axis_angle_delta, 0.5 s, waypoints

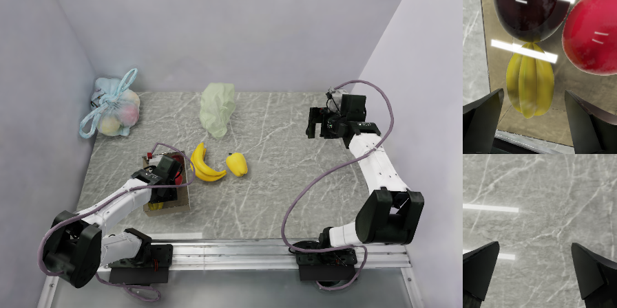R 383 -307 201, 72 10 -68, 9 -99 -5, 87. L 193 274 54, 41 28 -87, 23 -95 -20, 74. Camera -176 36 950, 52 -3 -85, -2 -100 2

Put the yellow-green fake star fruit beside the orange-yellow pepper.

right position: 0.0 0.0 0.0; rotation: -0.08 -0.96 0.26 0.1
left position: 0.5 -0.1 -2.4; rotation: -0.31 -0.90 -0.30 1.7; gripper: 7.2
